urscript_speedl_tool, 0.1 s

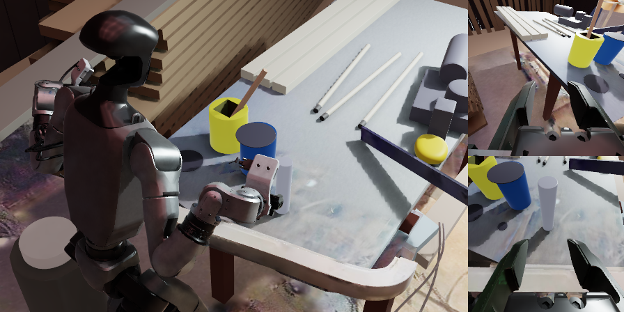R 64 814 820, 30 58 76, 91 5 -41, 49. L -317 828 1213, 90 27 34, 37 -8 -92, 41. Camera 957, 0 65 76, 100 0 0

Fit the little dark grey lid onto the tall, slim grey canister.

speedl(in_tool([0.002, -0.040, 0.035, 0.05, 0.10, -0.13]), a=5) # right
rq_move(102) # right
speedl(in_tool([0.001, 0.030, 0.032, -0.18, -0.11, 0.04]), a=5) # left
rq_move(138) # left
